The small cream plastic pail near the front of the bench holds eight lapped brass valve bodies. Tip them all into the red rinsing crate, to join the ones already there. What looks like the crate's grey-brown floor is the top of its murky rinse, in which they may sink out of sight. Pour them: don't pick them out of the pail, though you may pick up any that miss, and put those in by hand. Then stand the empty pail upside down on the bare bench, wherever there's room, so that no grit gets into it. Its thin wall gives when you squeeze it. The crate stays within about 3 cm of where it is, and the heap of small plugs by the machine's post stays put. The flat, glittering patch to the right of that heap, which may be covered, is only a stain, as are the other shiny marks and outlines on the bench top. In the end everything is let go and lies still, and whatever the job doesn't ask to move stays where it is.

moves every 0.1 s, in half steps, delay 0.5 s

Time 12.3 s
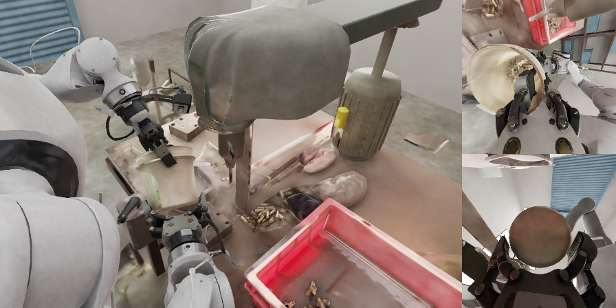C540 R468629369469504595405498469121e469608235 L471610371558564449525427437010e368604432

R500498500500500500491
R500500500500500500491
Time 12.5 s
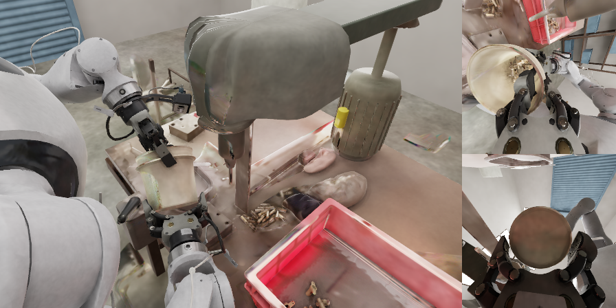C540 R468629370469504595405498469121e469608235 L471610371558564449525427437010e368604432

R500498500500500500482
R500498500500500500482
R500500500500500500482
R500498500501500498491
R500498500500500500491
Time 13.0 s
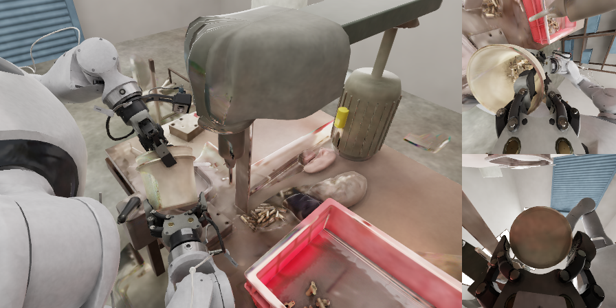C540 R468629370469504595405498469116e469608235 L471610371558564449525427437010e368604432

R500500500500500500491
hold
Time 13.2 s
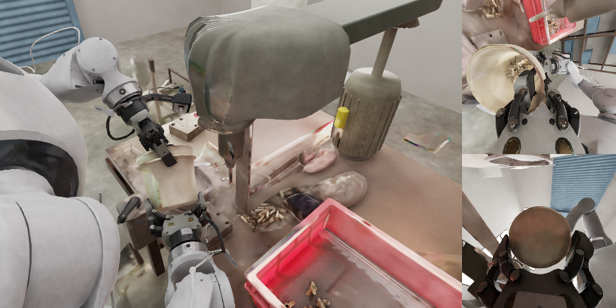C540 R468629370469504595405498469113e469608235 L471609371558564449525427437010e368604432

hold
hold
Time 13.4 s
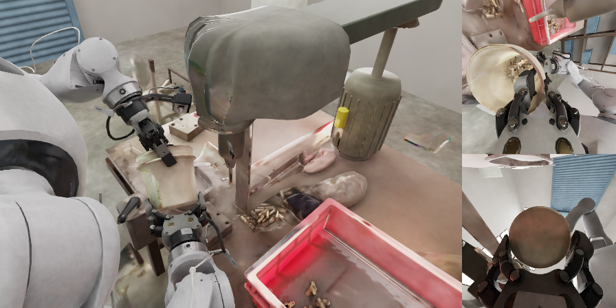C540 R468629370469504595405498469113e469608235 L471609371558564449525427437010e368604432

L500502500500500500540
L500502500500500500540
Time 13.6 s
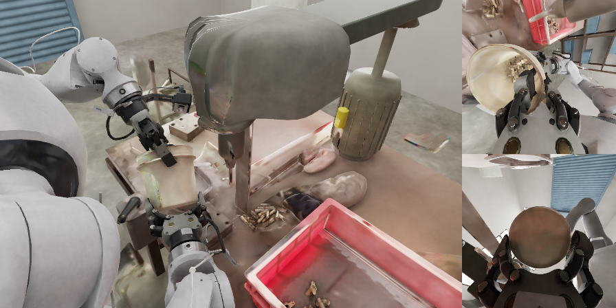C540 R468629370469504595405498469113e469608235 L471609371558564449525427437010e368604432

L502502501500498500540
L502502501500498500524
L502500501500500500511
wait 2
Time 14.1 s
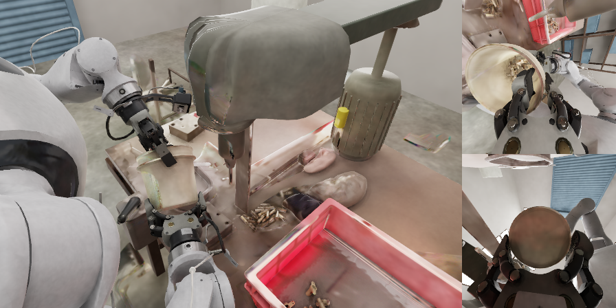C540 R468629370469504595405498469113e469608235 L471609371558563449525426437028e368604432

hold
hold
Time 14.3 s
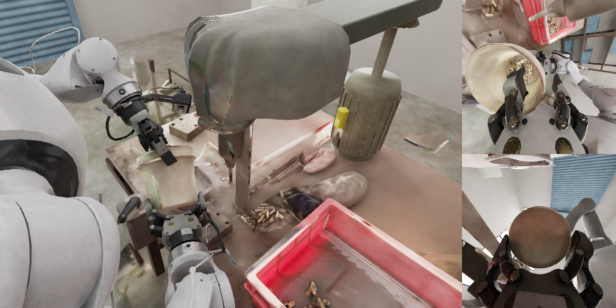C540 R468629370469504595405498469113e469608235 L471610371558563449525426437055e368604432

hold
hold
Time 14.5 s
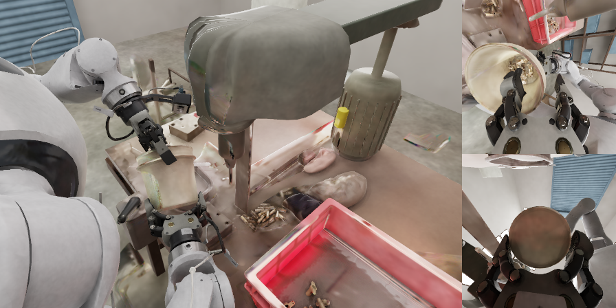C540 R468629370469504595405498469113e469608235 L471610371558563449525426437061e368604432

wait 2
R501502496 L496492512
R503504492 L493482522
R511504473504502495490 L486472545
R517502455506502492490 L481464558
R515506454505502494490 L482468560
R517494448507504490490 L476478557
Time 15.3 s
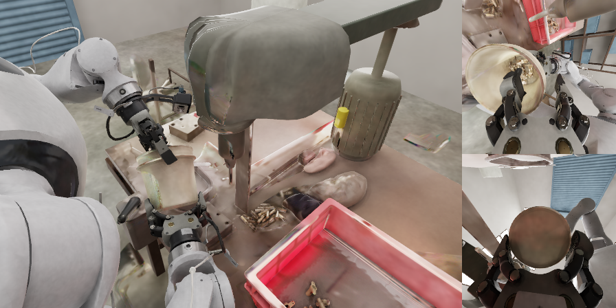C540 R468629370469504595405498469112e469608235 L471609371558563449525426437061e368604432

R520482440511506486490 L468484556
R521476436512506484490 L464488561
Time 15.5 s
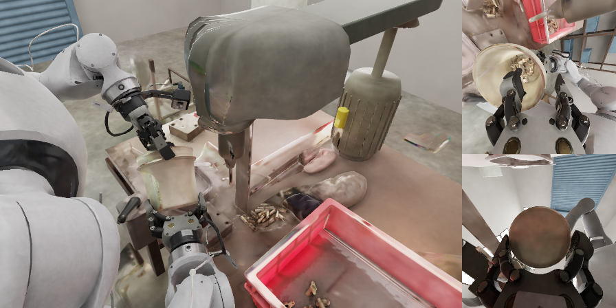C540 R469628368470503595405499470112e468607234 L470607373557563448525426437061e367602433

R512488461504502491490 L478494539e461474508
R513486462504504491490 L488500526e472478507
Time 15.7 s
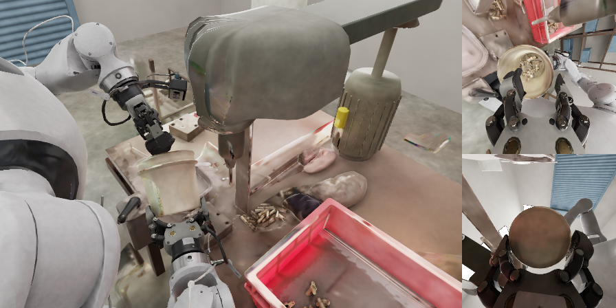C540 R470628364471501596404502471112e467604232 L468604379557563448525426437062e364600435

R517474448512504487490 L484500521
R524472438515506484490 L482500527
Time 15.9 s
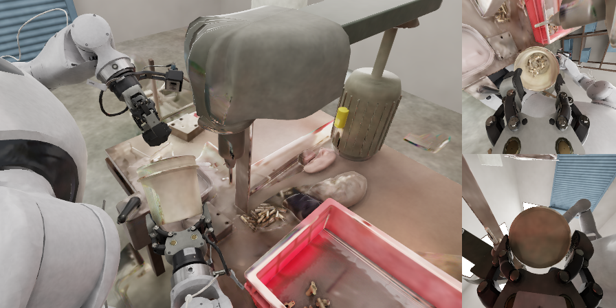C540 R472627358472498596404508472112e465600229 L465601384558563448524426437062e360597436

R517488460506506489490 L488500519
R517486460504506491490 L496502509
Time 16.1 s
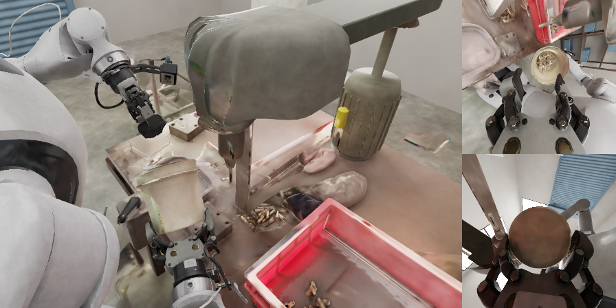C540 R474624353473495596404514474112e463595226 L462600389558563448525426437062e355595436

R520474447512506487490
R527472438513506482490
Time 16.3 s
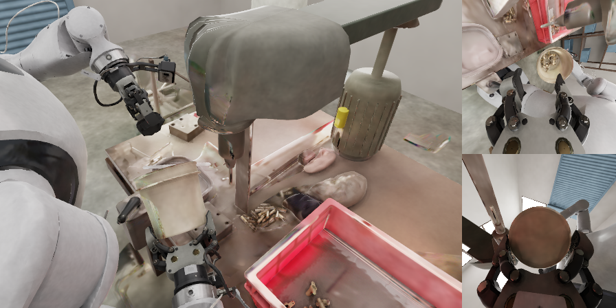C540 R475622349474493596405519475112e461592225 L460600391558563448525426437062e353593437

R519488459506504489490
R522486461506506489490e467494500
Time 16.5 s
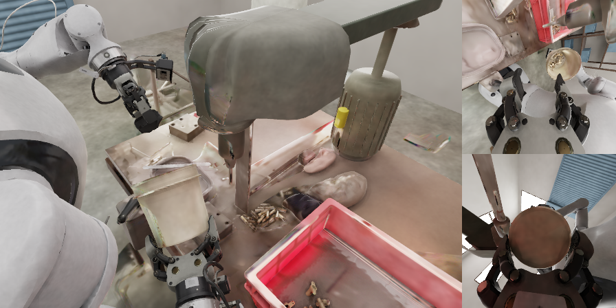C540 R477619343475490596406525478112e458588223 L459600393558563449525426437062e351592437

R529478449509508484490e458498503
R538476443510510483490
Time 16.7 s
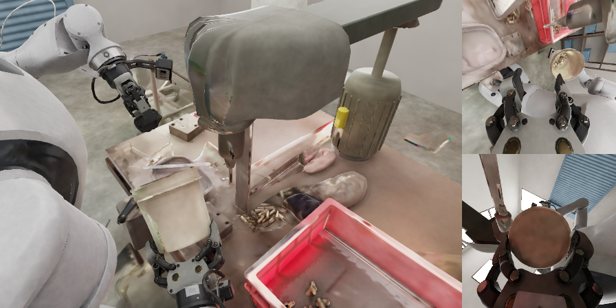C540 R479617339476487596406529481112e456586222 L459600393558563449525426437062e350592437

R549486452505514481490
R562494462500516480490 Le496488505
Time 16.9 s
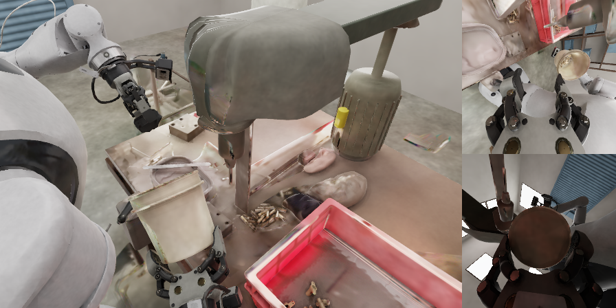C540 R481614333477484596408535483112e453583221 L459600393558563449525426437062e350592437

R562496464500514480490e487520508 Le495486506
R566496470499516479490e491526508
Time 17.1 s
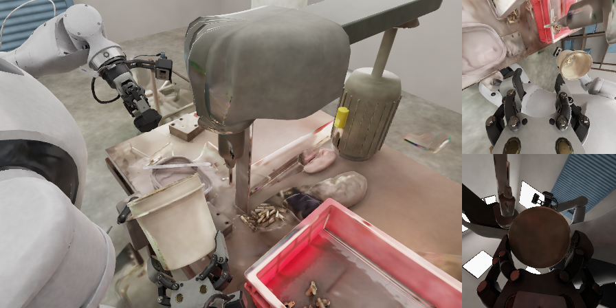C540 R482612329477482596409539486112e450583221 L459600394558563449525426437062e350592437

R573498473497518478490
R575500474496518479490
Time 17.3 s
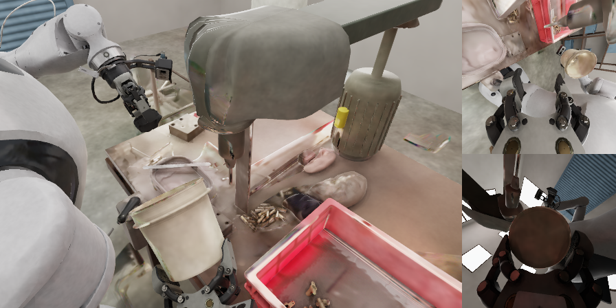C540 R486610324479480596412546490112e447582222 L459600394558563449525426437062e350591437

R546500485497510488490
R545498484498510486490
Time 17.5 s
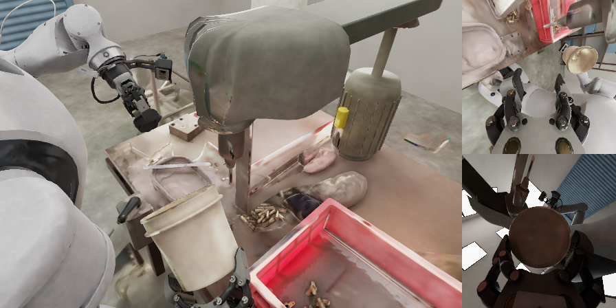C540 R492609320483481597414552495112e446583222 L459600394558563449525426437062e349591437

R561498479497514480490
R572500474496518479490
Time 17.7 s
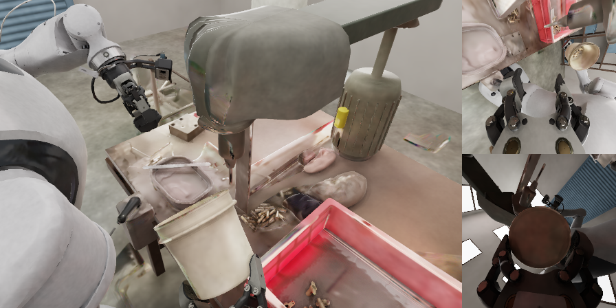C540 R499609317487483598418558499112e445585223 L459600394558563449525426437062e349590437

R572498474496518479490
R573498473497518478490
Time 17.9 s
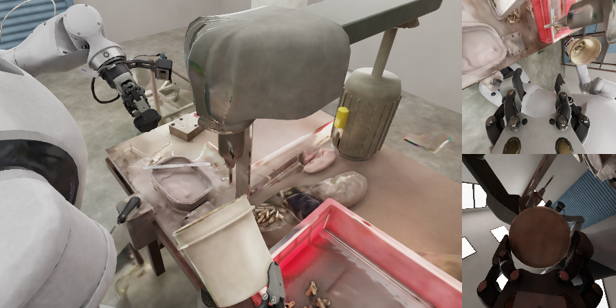C540 R505609315491485598422563502112e446586223 L459600394558563449525426437062e349590437

R575498474497516478490
R575498474496516479490 Le496488505
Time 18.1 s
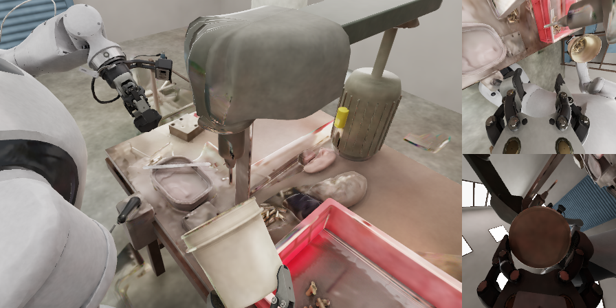C540 R510609313494486599426567505112e447587223 L459600394558563449525426437062e349590437

R573496473497518478490 Le496488505
R571496473497518478490
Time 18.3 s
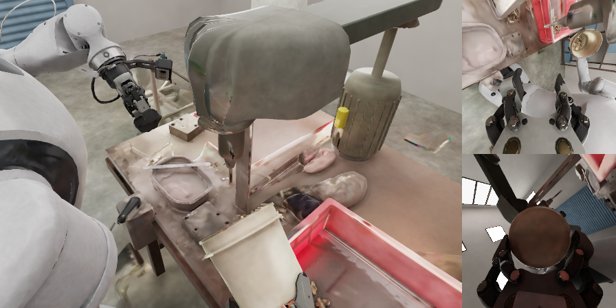C540 R516610310499488599431572508112e448589224 L459600394558563449525426437062e349590437

R572496474496518479490
R575496474497518478490
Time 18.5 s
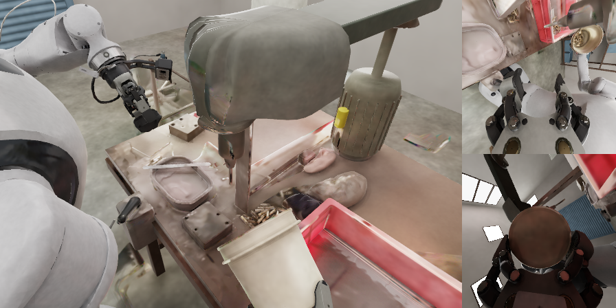C540 R524610307504489599437577511112e450591224 L459600394558563449525426437062e349590438

R572496474497516478490
R573496477494516478490
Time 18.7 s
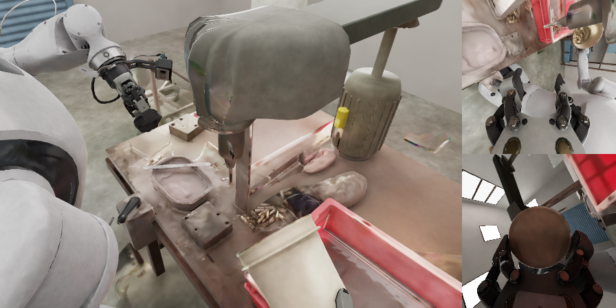C540 R531610305509490599444582513112e453592225 L459600393558563449525426437062e349589438

R574496481492516474490
R558496486496512479490
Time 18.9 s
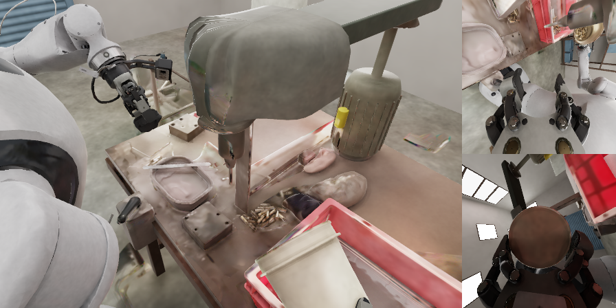C540 R537610302515491598451586515112e455594225 L459600394558564449525426437062e349589438

R545502507490504480490
R542510527482498474490
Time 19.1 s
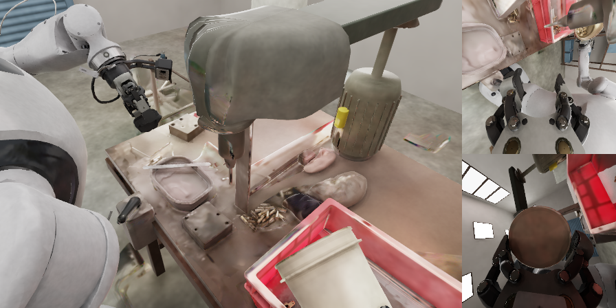C540 R544610299520491598459590517112e457596226 L459600394558564449525426437062e349589438

R539508542477492470490
R533510550476488472490
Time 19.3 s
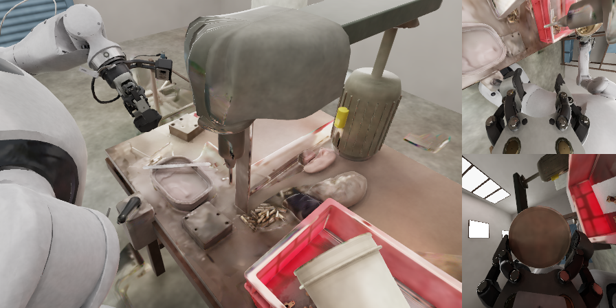C540 R551611297524492597468593516112e461597227 L459600394558563449525426437062e349589438

R529510555476488472490 Le496488505
R529510555475488471490 Le496488505
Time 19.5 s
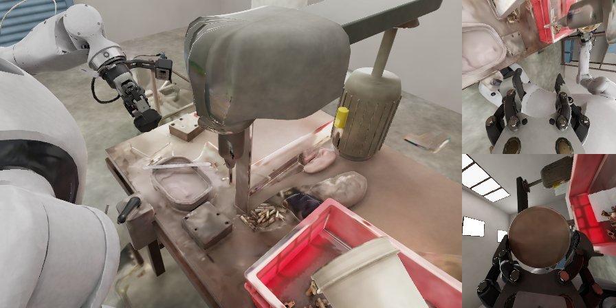C540 R556611296527492596475596515112e464598228 L459600394558563449525426437062e349588438

R526510555475488471490
R528508556476488472490
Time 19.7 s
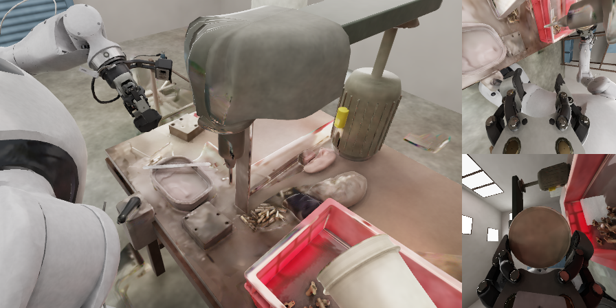C540 R560613299525497597485599507112e469597228 L459600394558563449525426437062e349588438

R525508557476488472490
R525510557476488469490e548480516
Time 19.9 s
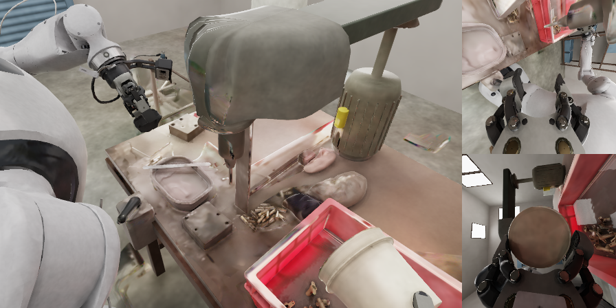C540 R563615304520504598494600497112e474596229 L459600393558563449525426437062e349588438

R520504553473488472490e542478514
R517496548473490477490
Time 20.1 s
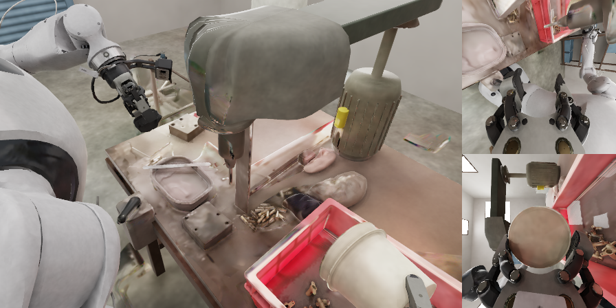C540 R565617310517511598505599488112e480594230 L459600394558563449525426437062e348587438

R509484537469490481490
R502476527466492485490
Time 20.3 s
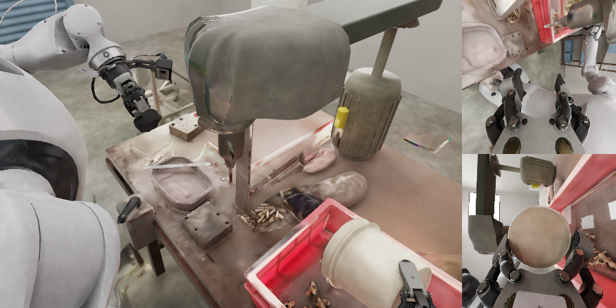C540 R568618315514519597516597479112e485591231 L459600394558564449525426437062e348587438

R500470523466492485490
R499474522471492485490
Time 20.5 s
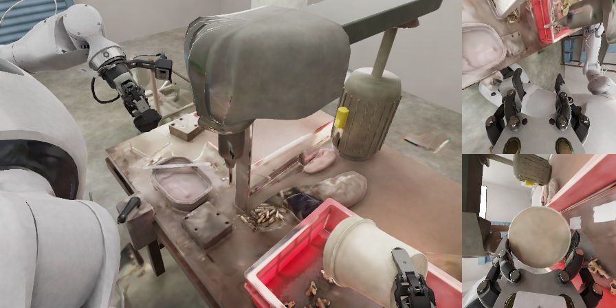C540 R570620320512527596527592471112e489589232 L459600394558563449525426437062e348587438

R500478517480494490490
R500484513483496492490
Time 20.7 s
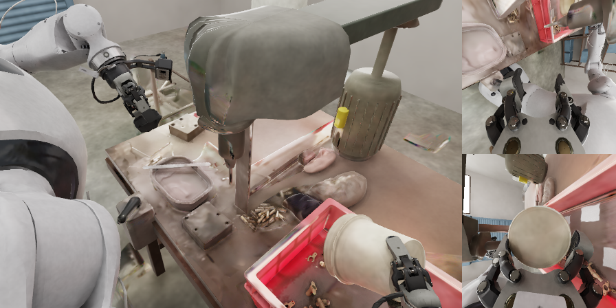C540 R571620324511536592534586462112e493587233 L459600394558563449525426437062e348587438

R503488510483498492490
R502486511485498494490 Le498490503
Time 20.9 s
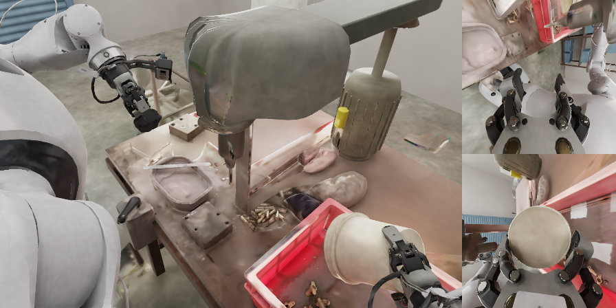C540 R571618326511547587539579453112e495584234 L459600394558563449525426437062e348587438

R502488511485496494490 Le498488503
R501490508489498494490
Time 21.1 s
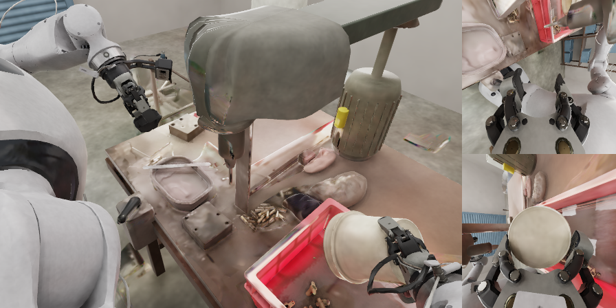C540 R571616328510555583544572446112e497581234 L459600394558563449525426437062e348587438

R501490508491498496490
R501492508489498494490
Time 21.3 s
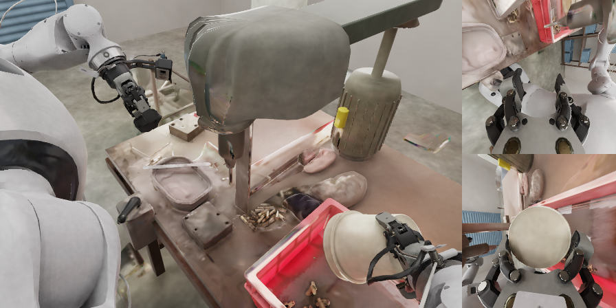C540 R571615329511560579546568442112e499580235 L459600394558563449525426437062e348587439

R502492507494498495490
R502494504
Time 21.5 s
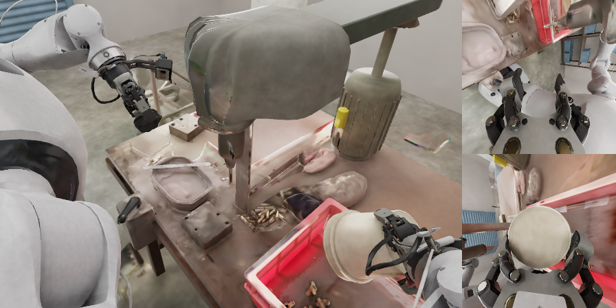C540 R570614330511564576548564439112e500578236 L459600394558563449525426437062e348586439

R504498501
R504498501
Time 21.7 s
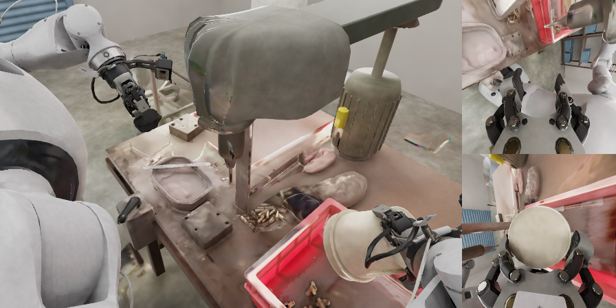C540 R570613330511567573549560437112e501577236 L459600394558564449525426437062e348586439

R504498501
R504498501
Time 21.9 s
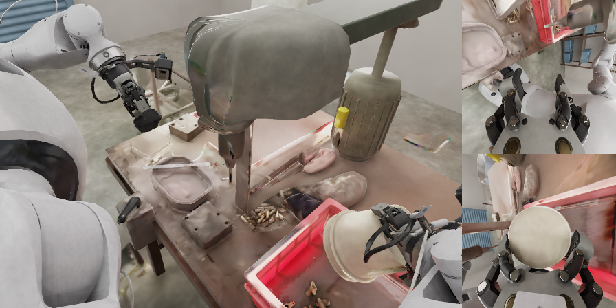C540 R570613331512569571550558435112e502576237 L459600394558563449525426437062e348586439

R503498500
hold
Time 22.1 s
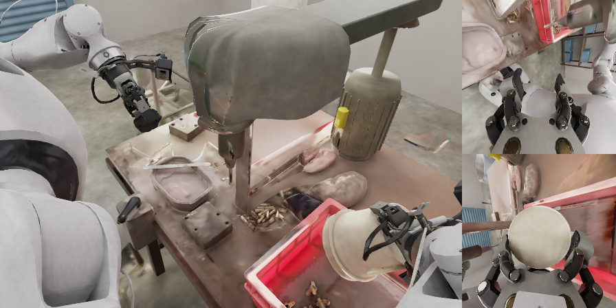C540 R570612331512570571551557436112e502576237 L459600394558563449525426437062e348586439

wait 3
R512496511495502496490
R520492523493504492490
R531488539487504488490
R541488549484506485490
R541484551482506484490
R540486550482506484490
R543486553482506484490
